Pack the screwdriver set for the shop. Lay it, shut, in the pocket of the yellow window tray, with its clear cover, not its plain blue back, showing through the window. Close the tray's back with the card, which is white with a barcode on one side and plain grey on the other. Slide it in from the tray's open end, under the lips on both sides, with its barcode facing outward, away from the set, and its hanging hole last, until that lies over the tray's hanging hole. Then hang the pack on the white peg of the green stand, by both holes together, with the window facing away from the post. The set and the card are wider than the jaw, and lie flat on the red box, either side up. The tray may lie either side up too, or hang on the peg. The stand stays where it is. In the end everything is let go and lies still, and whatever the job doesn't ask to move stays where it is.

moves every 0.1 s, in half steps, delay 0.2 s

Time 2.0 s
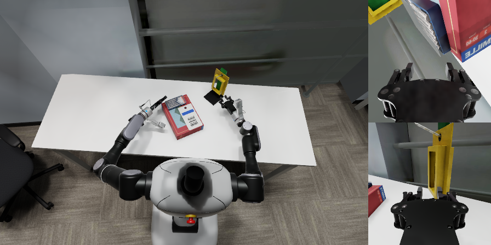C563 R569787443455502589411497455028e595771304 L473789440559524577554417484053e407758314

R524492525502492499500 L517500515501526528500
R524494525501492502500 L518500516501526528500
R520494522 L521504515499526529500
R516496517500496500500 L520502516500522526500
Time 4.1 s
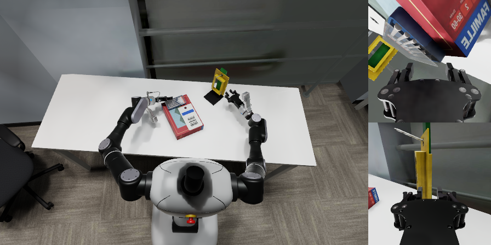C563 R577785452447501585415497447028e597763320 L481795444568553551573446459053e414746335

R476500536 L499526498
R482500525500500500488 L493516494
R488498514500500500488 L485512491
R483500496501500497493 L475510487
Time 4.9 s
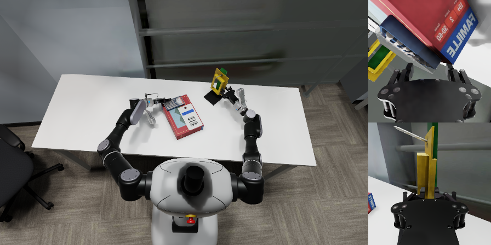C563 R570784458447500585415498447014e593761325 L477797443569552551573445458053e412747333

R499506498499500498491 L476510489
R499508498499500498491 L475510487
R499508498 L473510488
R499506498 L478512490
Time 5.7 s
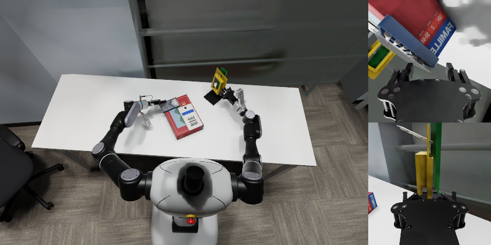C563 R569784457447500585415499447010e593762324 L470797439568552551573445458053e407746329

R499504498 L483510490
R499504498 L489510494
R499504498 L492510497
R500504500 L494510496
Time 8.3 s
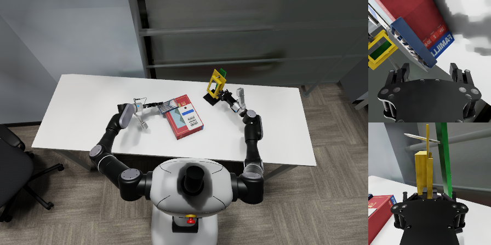C563 R563782450439505579422480441010e595765318 L465797433576545547562429468066e404746326

R472474475497492508491 L500496485484496463500
R471474473499492507491 L501496487484496463500
R471474473497494508491 L503494486484494463500
R471474473497494508491 L503494486485494465500
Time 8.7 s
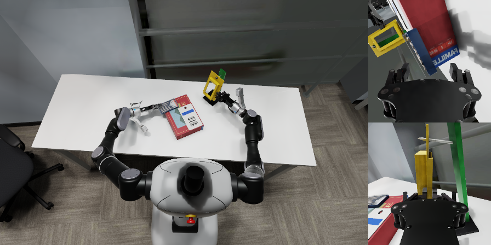C563 R557779445433506574428473437010e596766315 L464798429585530544542412479066e406750325

R473474472494496511491 L504492490489496468500
R475472476493498514491 L504492494491498473500
R479468481497500512491 L504492498493498479500
R483470485498502512491 L504490500496498484500
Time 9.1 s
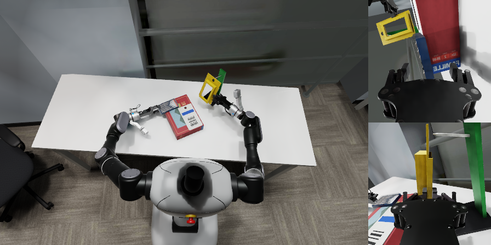C563 R551778438430507571432465436010e595769311 L464799425588515544521403490066e409753324

R491474495499502509491 L504490500498498490500
R492476497501500506491 L504488500498498490478
R494474496501500506491 L504488500496498486478
R491474495499500509491 L504488500498498486486
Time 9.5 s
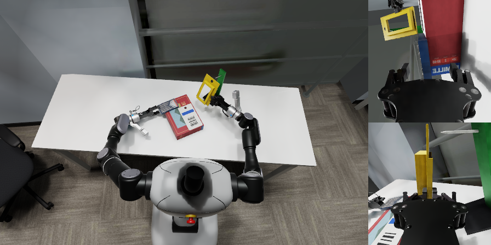C563 R548776435430506571434459438010e594771308 L464799424589510545513401495062e411754325

R491476495499502509491 L504490500498498486500
R491476495499502507491 L504490500496498484500
R493474494501500506491 L504490500496498486500
R497474499502500506491 L503488503501498491500
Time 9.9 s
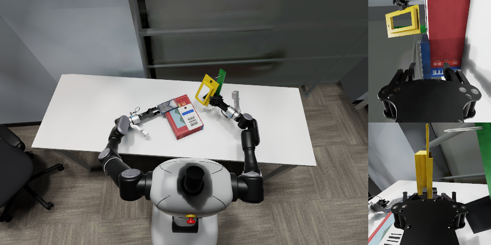C563 R546775433430507571435455439010e593771306 L465799423589504545505400499044e412756325

R501478502 L502488506
R502480504 L503486507e499492507
R502480504 L503486507e496492506
R502480504 L502488506
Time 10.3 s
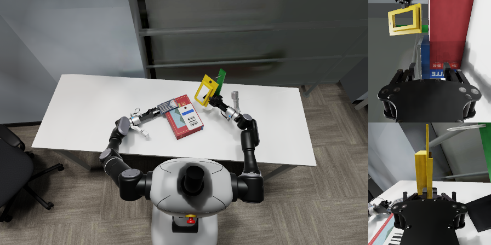C563 R545775432429507570435453439010e593772305 L465800422589501546500400501044e413756325

R502480506 L502490506
R502484504 L502494504
R502488504 L501496502
R501492502
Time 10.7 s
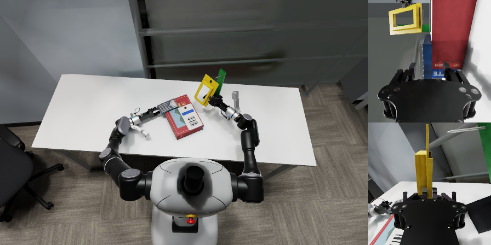C563 R545774432429505571436453439010e593772305 L465799423589500546500400500044e413756325

R501496502
hold
hold
hold
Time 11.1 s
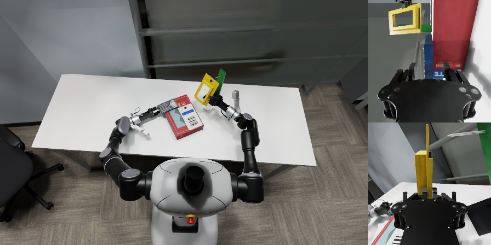C563 R545773433429505571436453439010e593772305 L465798423589500546500400500044e413756325

hold
R496508491509506490491 L510498502500498500490
R494516481516510480491 L520496502500498500490
R487526471517510478491 L518498497498500501460
R487528471516512476491 L507500497498500501464
R489520479538504451491 L500500500500498500478
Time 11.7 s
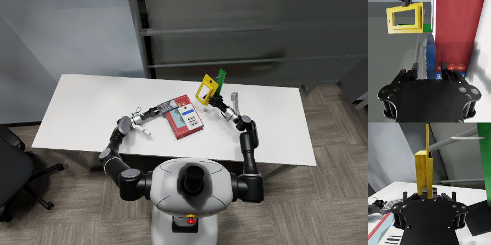C563 R545773431434505575429464439010e593773302 L468797424588500547500400500029e412756325

R491510489559496425491 L500502500500498500482
R495506493564492416491 L499502498500500500482
R494502496565492418491 L499502498500500500482
R495502498567492417491 L502480499
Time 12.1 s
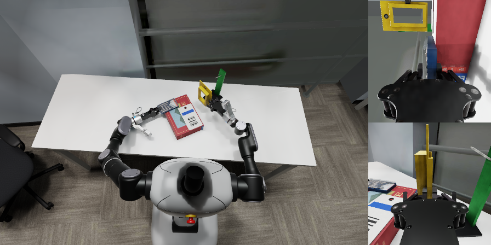C563 R544776429438505578423517438010e598772297 L468797424588500547500400500019e411756323

R497506497564492416491 L502458499
R495512493540500446491 L513438505493498499490e461476480
R493516490518506477491 L527434512485496500490e462474481
R492520486509506485491 L534438509484498503490
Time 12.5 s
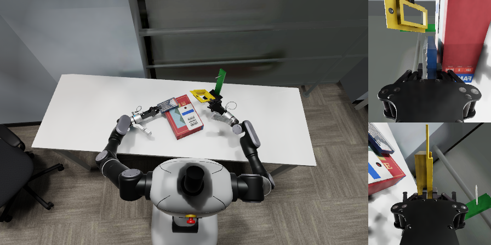C563 R544776429438505578455580460010e605768298 L468792424588501548500400502019e408755321

R491524484509506485491 L540438511481496502490
R491522484513508484491 L544440516479494502490
R491524484511508485491 L548440516478496500490
R491522484509508485491 L544442516478496500490
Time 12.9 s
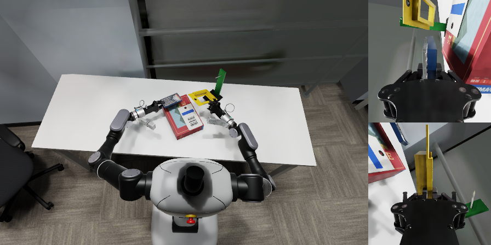C563 R543779427443504582465589471010e605769296 L475782427585510551501402518019e402750319

R492520486510506487491 L539446516481496502490
R493518488509504490491 L535454511486496502490
R496516491507506491491 L530464509489498500490
R497514493504504494491 L521474504494500501490
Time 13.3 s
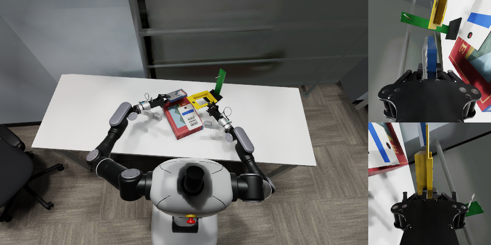C563 R542782425448503585472594480010e605770293 L483772430583520552501406533019e401747321

R493512490504502494491 L518478506494498501490
R496512491505504491491 L518482506494498501490
R494514492505504491491 L517482504496500500490
R494512492504504494491 L514484503496500500490
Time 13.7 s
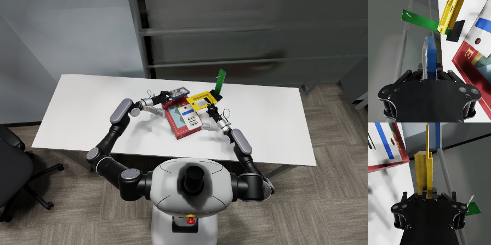C563 R542784424451502587477596485010e604770292 L487768432582524552502408539019e402746323

R497512493504502494491 L512484503496498500490
R497510493504502494491 L512484503496498500490
R498510494504504494491 L514484503496500500490
R498510494 L512486502
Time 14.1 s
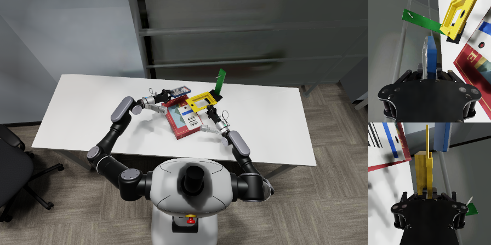C563 R541785423453501588481598489010e603771291 L489765433581526552501410543019e402745324

R496508495 L507490501
R498506496 L503496501
R498504496
R501504497
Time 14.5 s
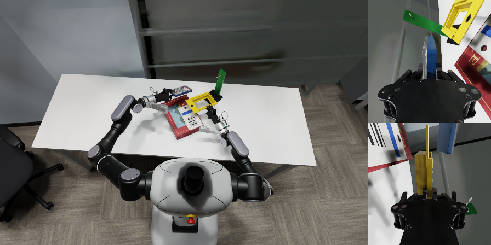C563 R541786422454501589483598490010e603771290 L490764433581527552502410544019e403745325

R499504498
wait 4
L500500500461488475490
L500500500423476452490
L501502497414472445490
L503502497416472445490
L505500496416472445490
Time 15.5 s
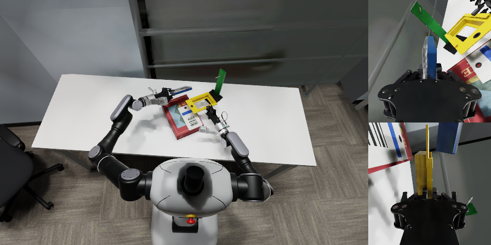C563 R541786422454501589483598490010e603771290 L490763433581527552476435572019e404746325

L503500497414472445490
L503498497416472445490
L502498499416472445490
L504500498416472445490e550552494
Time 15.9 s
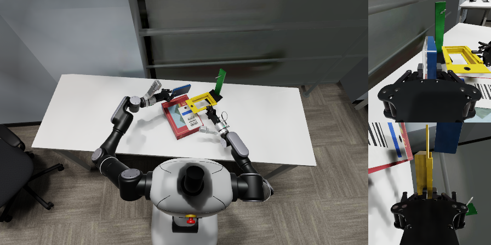C563 R541786422454501589483598490010e603771290 L490764433581528552445505583019e407751324

L502500499416472445490e564560492
L514500498446480464490
L525500498475490487490
L546498491475490493490
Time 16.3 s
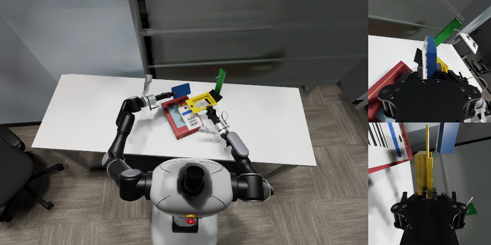C563 R541786422454501589483598490010e603771290 L491764433581528552445568548019e417760323

L558500488468486492490
L567498484467488488490e547518508
L566498487467488488490e536506513
L563504489465488493490
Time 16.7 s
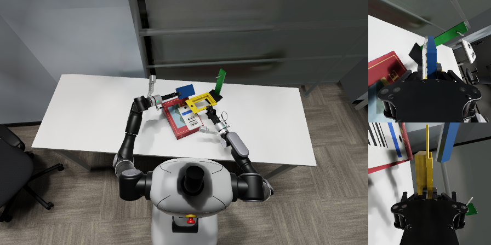C563 R541786422454501589483598490010e603771290 L500765431578535553446580526019e427766324

L566498487466488493490
L542496491482494494490
L535496491485496495490
L533502495479490496490
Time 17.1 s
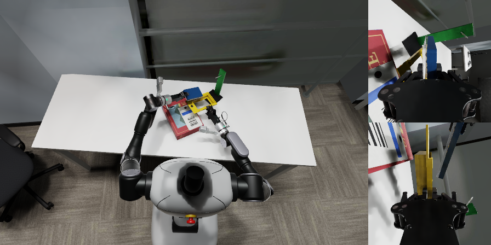C563 R541786422454501589483598490010e603771290 L511766429575543551450587501019e436767327

L540498492481492495490
L527498493488496497490
L522498495492498497490
L518500497490496498490
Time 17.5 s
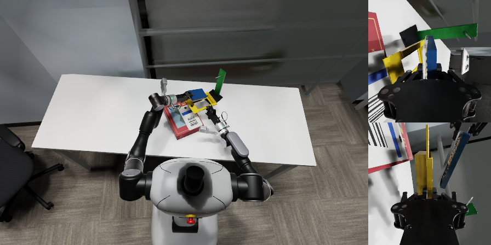C563 R541786422454501589483598490010e603771290 L518766428573547549453587487019e442768329

L518500497490496498490
L518500497492498497490
L516502497491498499490e495492509
L516502497491496499490e491490510
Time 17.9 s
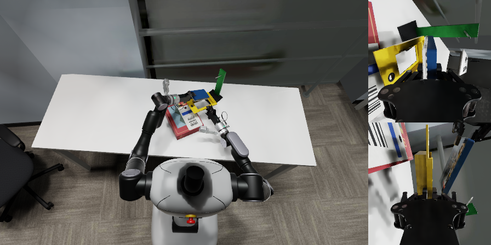C563 R541786422454501589483598490010e603771290 L521765428573549548455587480019e444767330

L512502497494498501490
L506502498
hold
hold
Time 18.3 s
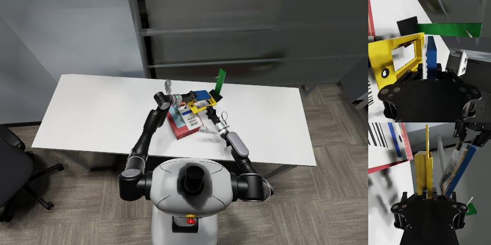C563 R541786422454501589483598490010e603771290 L524766427573550546456586474019e444766331

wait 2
L514518496491494495490
L525532492483488490490
L522540491486494493490
L515536494494502496490
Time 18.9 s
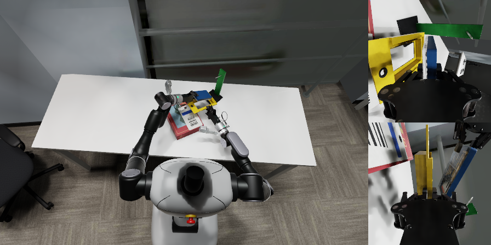C563 R541786422454501589483598490010e603771290 L526767427573551547460586469019e445766331

L506534499505508502490e482498499
L504534498515512509490e472496501
L498534501511506511490
L500530504505502507490
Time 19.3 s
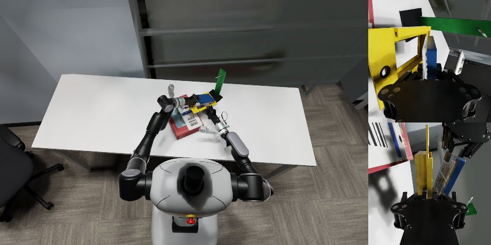C563 R541787422454501589483598490010e603771290 L529774426575550544460587470019e446768329

L503518501503500501514
L500510500500500500511
L499504498500500500508
hold
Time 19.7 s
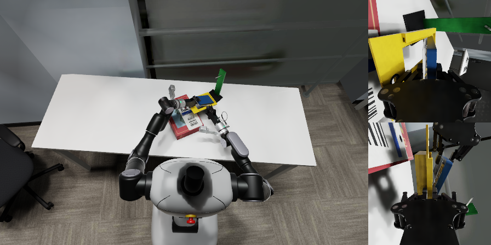C563 R541787422454501589483598490010e603771290 L529778427574551545457586474024e444768329

L492498497
L486494493
L483492490
L480490489
